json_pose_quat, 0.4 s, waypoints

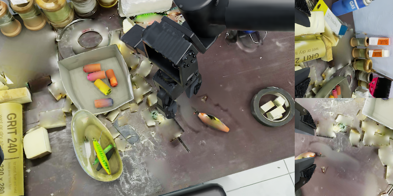R 346 -140 84, -17 -16 -97, 51 -86 5, 47. L 374 331 144, 79 -22 -57, -26 -96 0, 82. Camera 167 -3 767, 30 -8 -95, -26 -97 0
{"right": {"position": [0.346, -0.140, 0.084], "rotation": [0.055, 0.959, 0.260, -0.101], "gripper": 0.047}, "left": {"position": [0.374, 0.331, 0.144], "rotation": [0.062, 0.878, -0.117, 0.461], "gripper": 0.082}}

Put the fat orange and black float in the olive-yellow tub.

{"right": {"position": [0.294, -0.216, 0.072], "rotation": [0.066, 0.914, 0.368, -0.159], "gripper": 0.044}}
